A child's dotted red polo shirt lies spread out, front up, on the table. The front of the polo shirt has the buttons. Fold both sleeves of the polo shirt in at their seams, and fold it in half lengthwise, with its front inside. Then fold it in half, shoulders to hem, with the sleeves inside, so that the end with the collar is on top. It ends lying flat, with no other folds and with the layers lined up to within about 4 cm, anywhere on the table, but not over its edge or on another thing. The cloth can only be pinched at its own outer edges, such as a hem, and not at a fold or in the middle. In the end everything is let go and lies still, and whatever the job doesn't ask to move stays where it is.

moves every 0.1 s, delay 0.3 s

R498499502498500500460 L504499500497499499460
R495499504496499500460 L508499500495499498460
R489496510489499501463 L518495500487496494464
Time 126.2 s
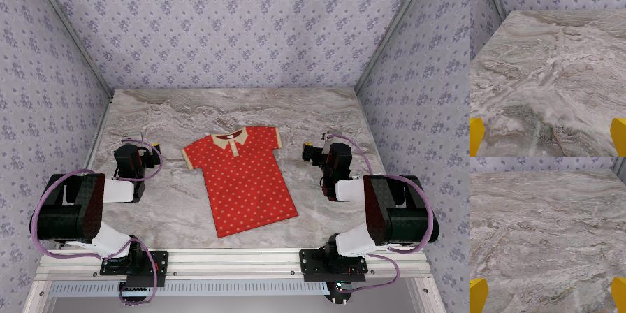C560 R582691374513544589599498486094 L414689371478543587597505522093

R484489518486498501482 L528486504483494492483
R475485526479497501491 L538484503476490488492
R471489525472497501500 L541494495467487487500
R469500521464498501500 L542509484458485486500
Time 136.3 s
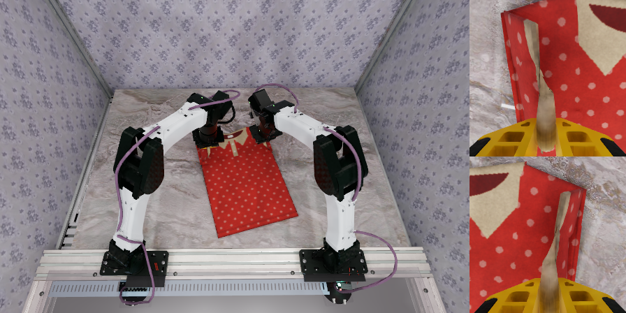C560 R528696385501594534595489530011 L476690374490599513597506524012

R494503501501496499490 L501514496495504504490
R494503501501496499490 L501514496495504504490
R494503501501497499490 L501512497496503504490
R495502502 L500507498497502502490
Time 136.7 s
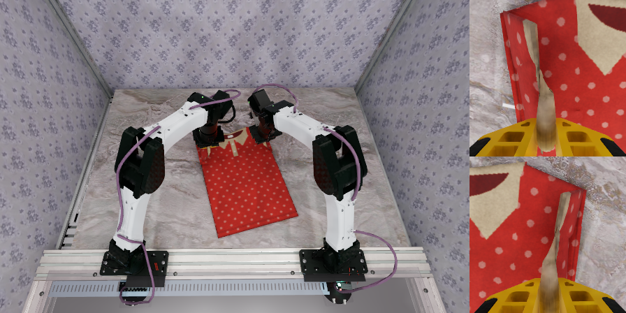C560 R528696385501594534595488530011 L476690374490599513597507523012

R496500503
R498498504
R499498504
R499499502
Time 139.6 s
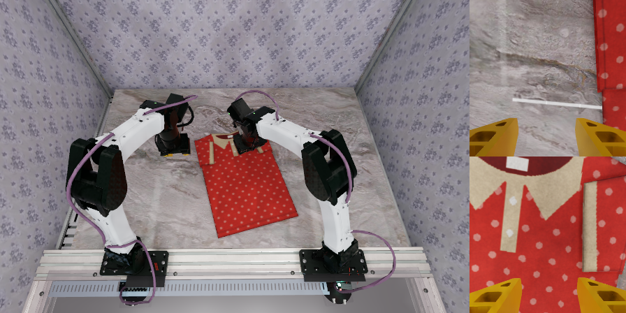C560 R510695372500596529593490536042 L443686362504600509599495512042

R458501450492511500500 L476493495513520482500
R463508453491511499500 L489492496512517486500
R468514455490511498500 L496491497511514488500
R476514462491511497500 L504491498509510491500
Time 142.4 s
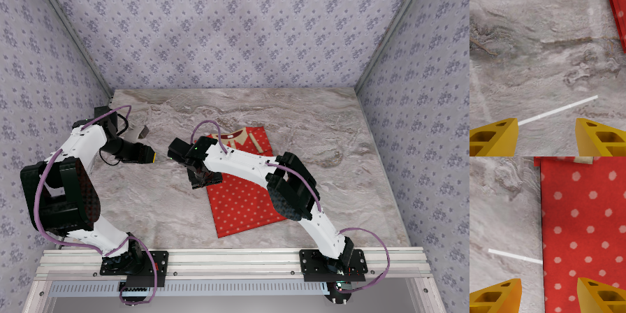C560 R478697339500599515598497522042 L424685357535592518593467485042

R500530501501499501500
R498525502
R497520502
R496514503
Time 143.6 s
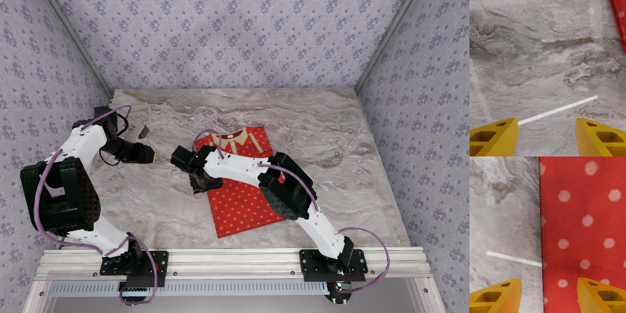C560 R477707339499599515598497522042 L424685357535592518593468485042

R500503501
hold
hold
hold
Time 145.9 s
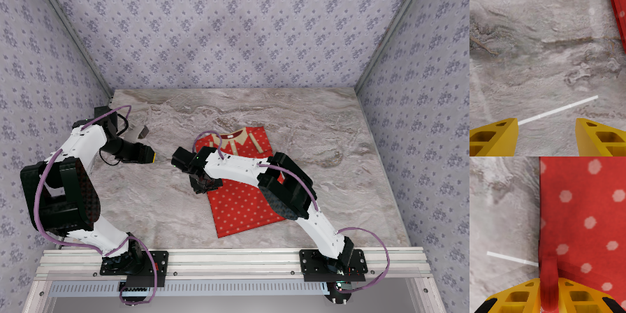C560 R477708339499599516597498522011 L424685357535592518593468485042

R515406505493500535490
R528414508492499539490
R529426510492498542490
R529440509492495544490
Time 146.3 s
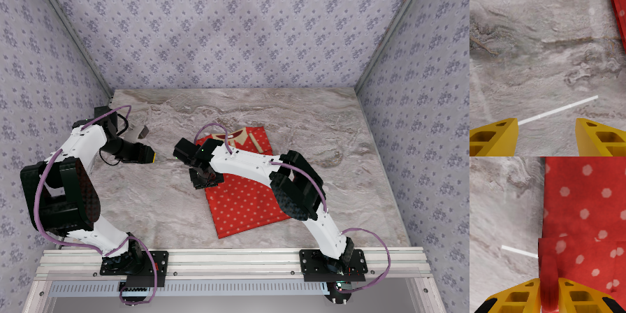C560 R478696338487599510597510521011 L424685357535592518593468485042

R529447508493494546490
R534451509495493546490
R538452511497492545490
R542459512497492543490
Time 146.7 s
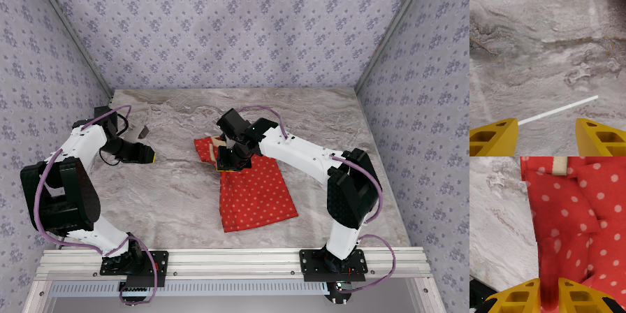C560 R494680343456590502589544510011 L424685357535592518593468485042

R546467511495491540490
R546483507495489534490
R545499504494488529490
R540515501497487522490
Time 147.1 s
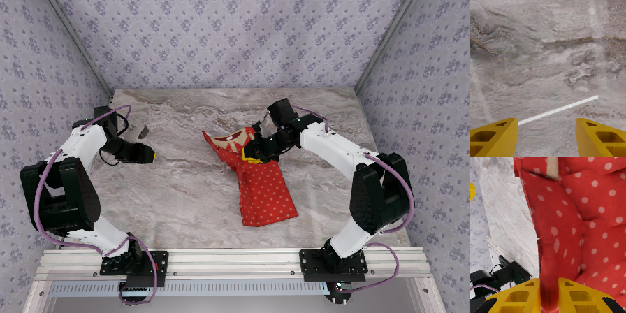C560 R511674350428569496569572499011 L424685357535592518593468485042

R536519500502488517490
R531518499507490513490
R527518500510492511490
R524517502511496508490
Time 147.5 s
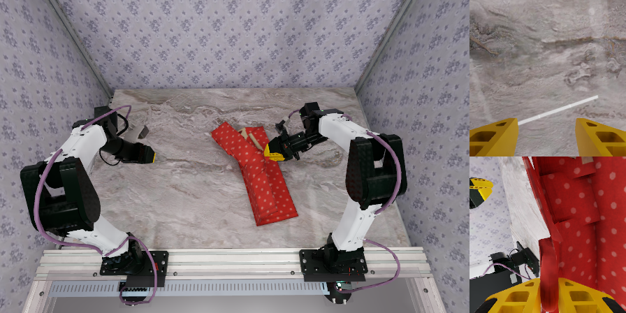C560 R528682355417553486554584495011 L424685357535592518593468485042

R522518503512499505490
R518516503511500502490
R516520502510501500490
R512520502507501500490
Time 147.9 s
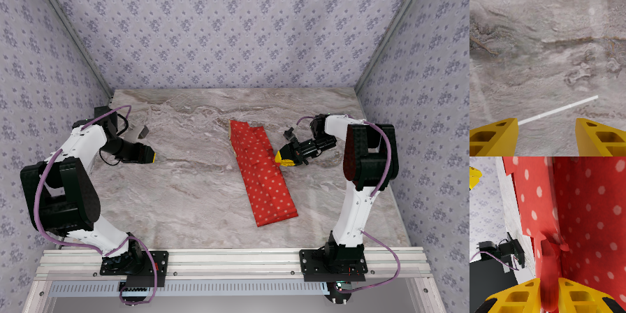C560 R539693356415550484550587503011 L424685357535592518593468485042

R511518502506502500490
R508512502505501500490
R506507501505501500490
R504503500503501501490
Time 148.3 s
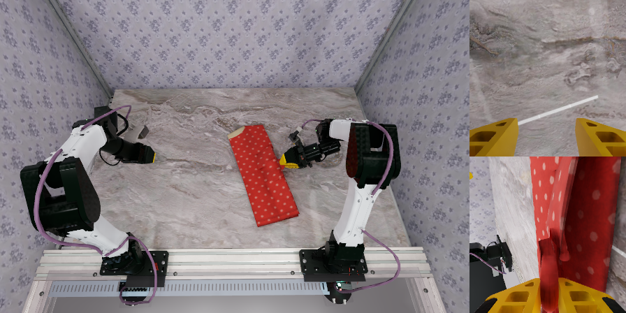C560 R543700357416552488552585508011 L424685357535592518593468485042

R503501498
R502499498
R502498498
R501498498
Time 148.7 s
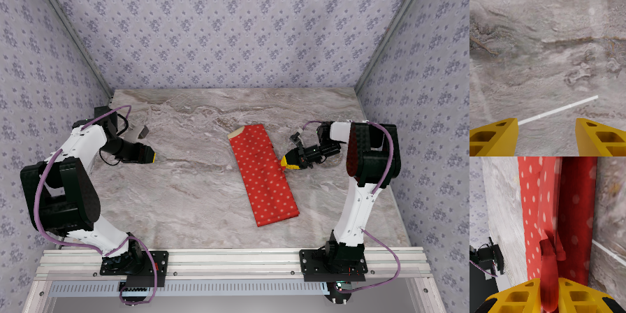C560 R544702358417554490553584510011 L424685357535592518593468485042

R501497497
R501497498
R500496499
R499495501
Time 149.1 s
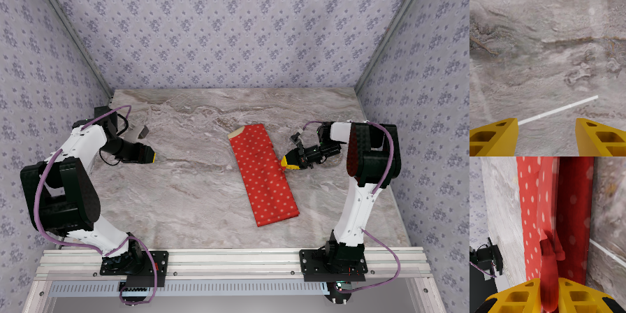C560 R545702358417554490554584510011 L424685357535592518593468485042

R498495500
R498496500
R498496500
R499496501
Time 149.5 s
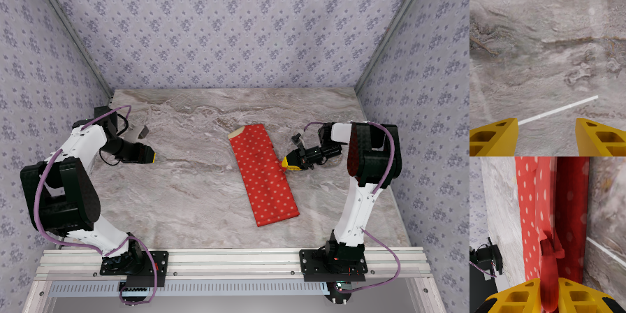C560 R545703357416554490553584510011 L424685357535592518593468485042

R499497501
R500497500
R500498500
hold
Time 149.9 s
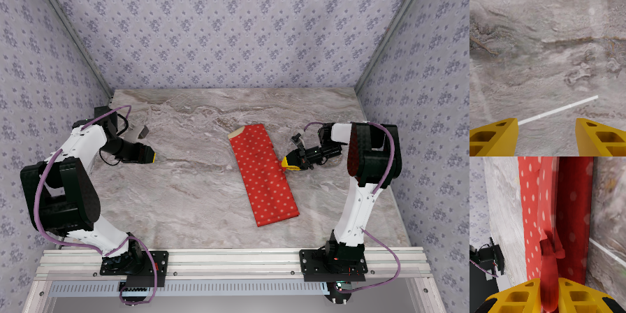C560 R545702357416553491552585510011 L424685357535592518593468485042

hold
R500498500501500500526 L505500503501502500494
R500498500501500500526 L511501506502504499494
R500498500501500500520 L525502516506508499500
L539503525509513499500
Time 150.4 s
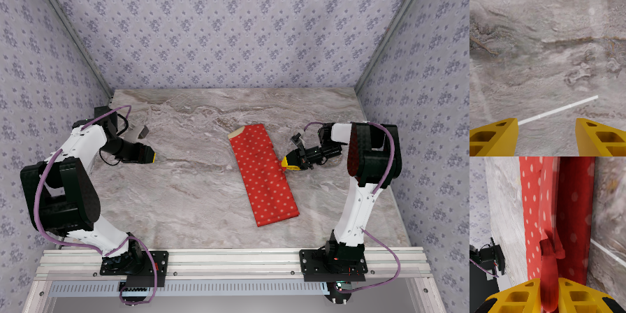C560 R545702357415553491552585510014 L424685357535592518593468485041

R503496501 L555505536513518499500
R506494502 L563508545514520498500
R514487504501500498500 L568510552516521498500
R520481507501499497500 L569507558519521497500
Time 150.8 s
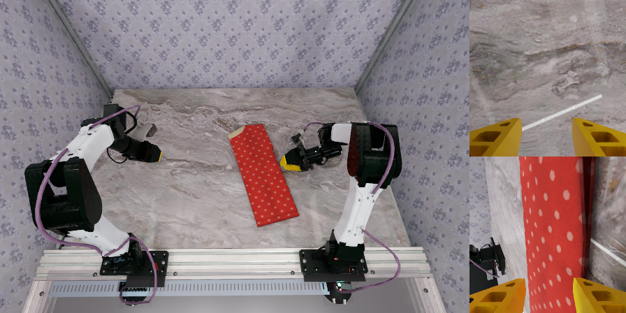C560 R545702357415552491552585510036 L431685360536591519592469474037

R531473511502499492500 L569505559520521497500
R539469511503498488500 L570505559521522497500
R545470508503498482500 L571508558521523497500
R548472505502497477500 L572511555521524497500
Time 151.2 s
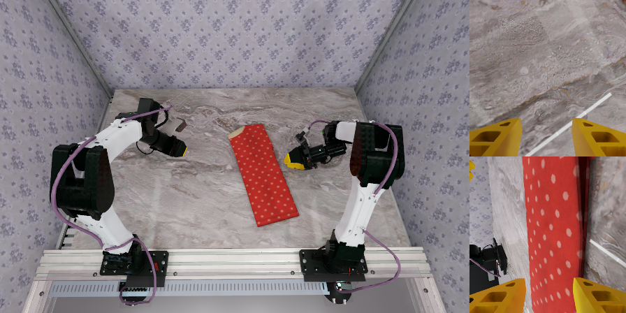C560 R549699359415552493551585510036 L452689371541589521583473450037

R543478502501496476500 L566512550519522497500
R538483500500496477500 L562513546518521497500
R529491496499497481500 L552512538515518497500
R523495495498497484500 L545511533513516497500
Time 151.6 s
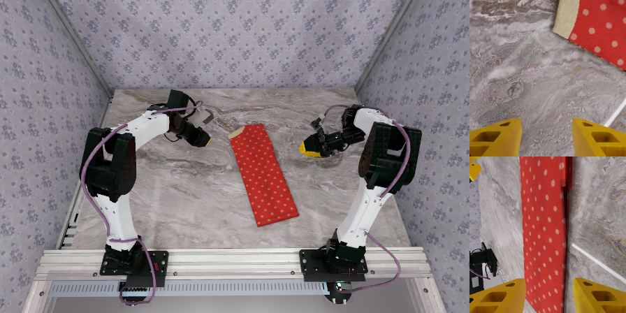C560 R562689365423563499563577515036 L474692386547584525569483429037

R515498496498498488500 L533510523510513497500
R511498498499498491500 L526509518508510497500
R508498499499499493500 L518508511505507497500
R507498499499499494500 L515506510504506497500
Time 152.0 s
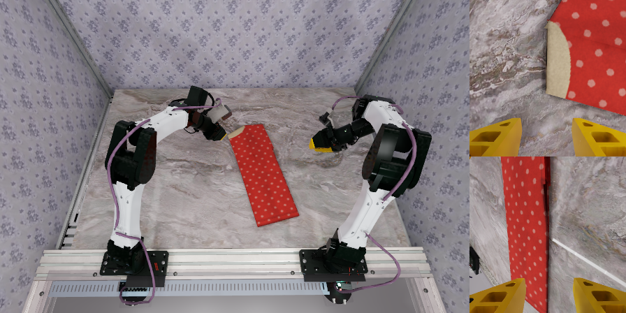C560 R570686365432574499572567517036 L488696396552581528556492418037

R507497500499499494500 L513505508503505497500
R507497500500499495500 L512505507503504497500
R505497500500499496500 L512507506502504497500
R503499499 L511508506502504497500
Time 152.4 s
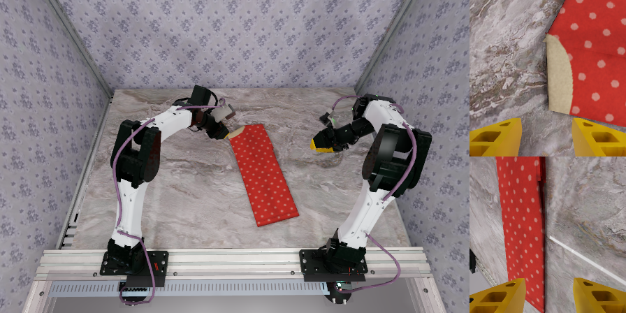C560 R571686365434575498574565517036 L490696398553580528553495415037

R502500499 L510507505502503498500
L507503503
L504498502
L502496503
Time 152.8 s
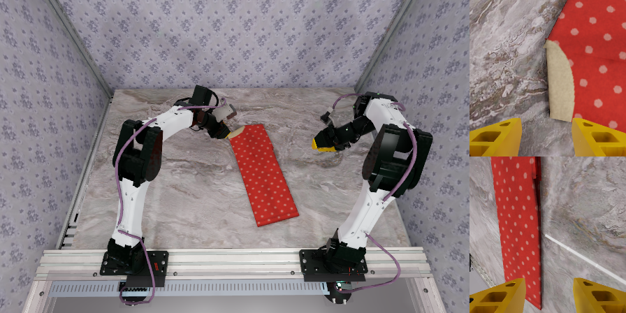C560 R572685365437578497576563517036 L492698399555579528551495414037

L500498502
hold
hold
hold
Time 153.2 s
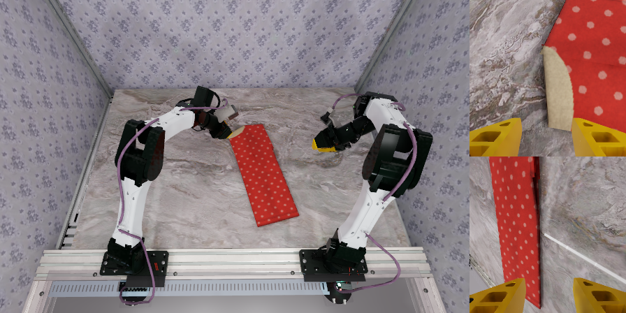C560 R572685365437578497576562517036 L493698400556578528550496413037

L498501499
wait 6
L502503501
L506504503
L512508506
L518511508
L519514506
L516515505498498501500
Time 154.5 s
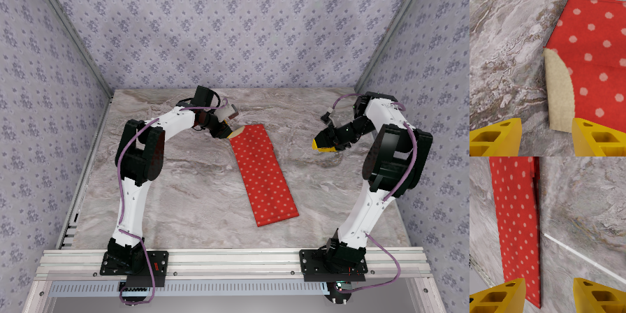C560 R572685365437578497576562517036 L494698401556577529549496413037

L510514505499497501500
L505512506499496501500
L502509505500496501500
L502507506501497501500
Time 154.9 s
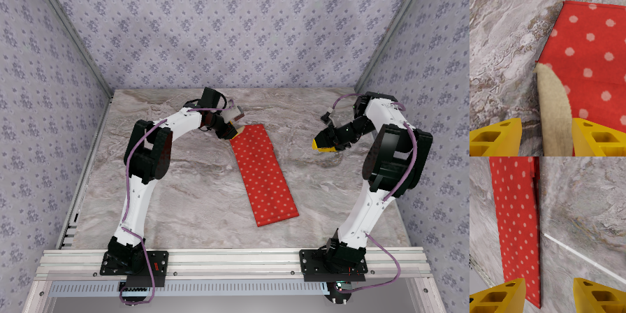C560 R572685365437578497576562517036 L499702402557577527547495412037

L502504505501497501500
L502504505
L502504504
L502504504
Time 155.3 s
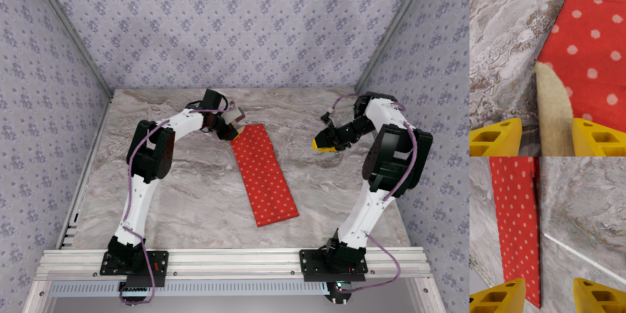C560 R572685365437578497576562517036 L500704402557578527548495413037

L502503504
L502502504
L502502503
L501500503
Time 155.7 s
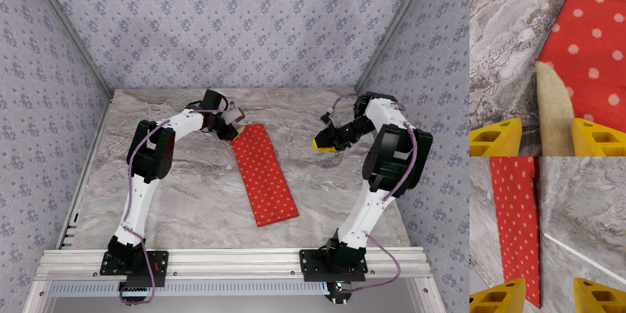C560 R572685365437578497576562517036 L500704402557578527549495413037

L500500502
hold
hold
hold
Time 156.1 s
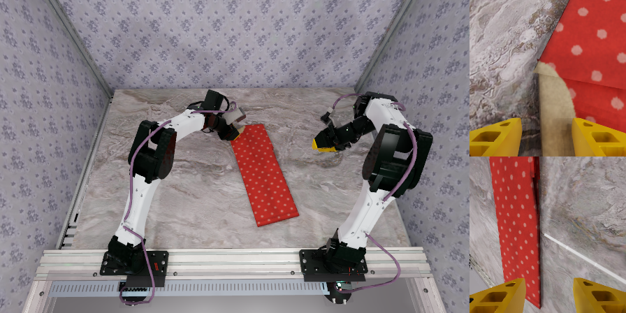C560 R572685365437578497576562517036 L500705403556578528550495414037

hold
L500500500500500500464
L500500500500500500464
L500500500500500500486
L499500500500500500490
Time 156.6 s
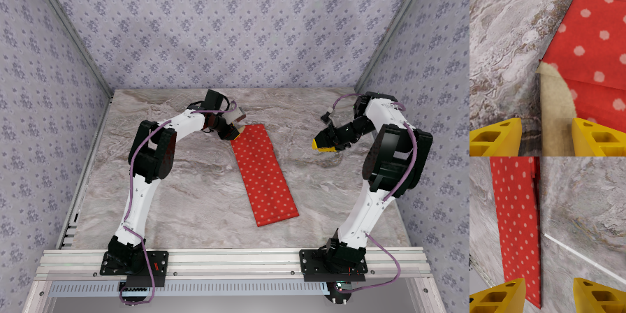C560 R572685365437578497576562517036 L500705403555578529551496414015

L499500500500500500490
L500500500500500500490
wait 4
L500497498500501499490
L500494497
L501484493503501497490
L502474489504501496490
L504457483510502495490
L506441479514504494490
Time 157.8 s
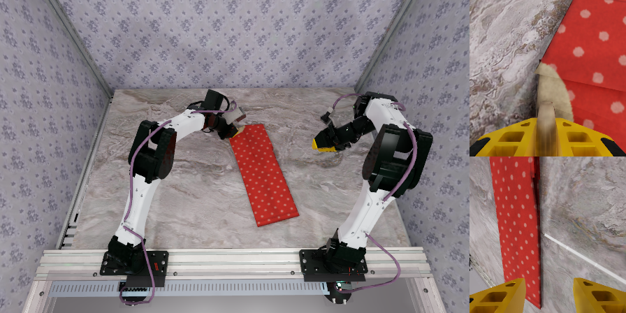C560 R572685365437578497576562517036 L500705403555578529551496414012

L509422482522505496490
L511409486529506497490
L509407491532505501490
L505410493533503504490
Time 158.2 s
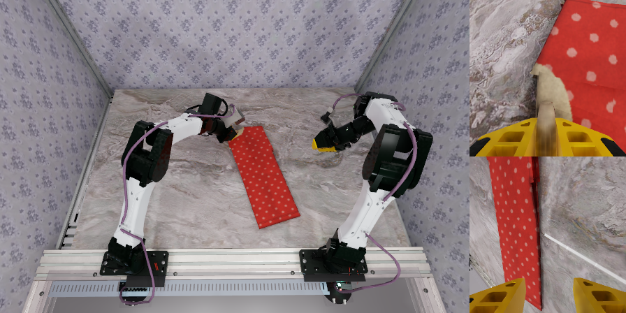C560 R572685365437578497576562517036 L500701398557576532550499413012

L500419498529501505490
L496428498525500505490
L494439499518500504490
L494445499514500503490
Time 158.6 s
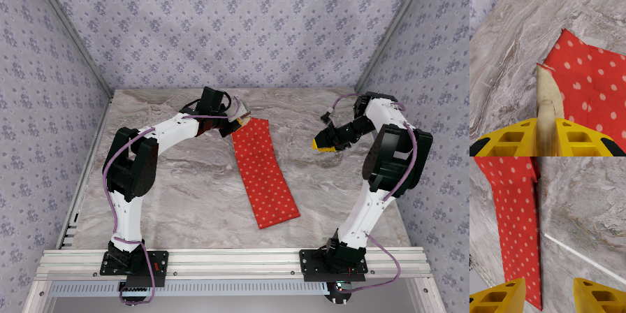C560 R572685365437578497576562517036 L504678394559566547545521413012

L495452499510500502490
L495455498509500501490
L496459497508500500490
L496463496507500499490
